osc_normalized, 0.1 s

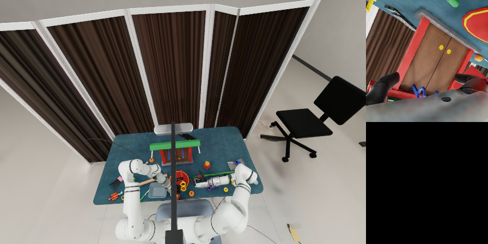R 356 -113 144, 92 32 -23, -40 81 -44, 80, tips -1 83 130, -8 151 138, -14 82 80, -29 82 69, -48 84 66. L 311 -7 151, 53 -83 -16, -30 -1 -95, 65, tips -2 85 124, 12 141 140, 14 82 76, 29 81 63, 47 85 58. Camera -106 -20 1255, 69 -2 -73, -7 -100 -4

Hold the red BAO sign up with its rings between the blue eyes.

[-0.002, 0.031, -0.010, -0.066, -0.061, 0.082, -0.79, 0.000, 0.000, 0.000, 0.000, 0.000, 0.000, 0.000, 0.000, 0.000, 0.000, 0.000, 0.000, 0.000, 0.000, 0.000, 0.000, 0.000, 0.000, 0.000, 0.000, 0.000, 0.58, 0.000, 0.000, 0.000, 0.000, 0.000, 0.000, 0.000, 0.000, 0.000, 0.000, 0.000, 0.000, 0.000, 0.000, 0.000]
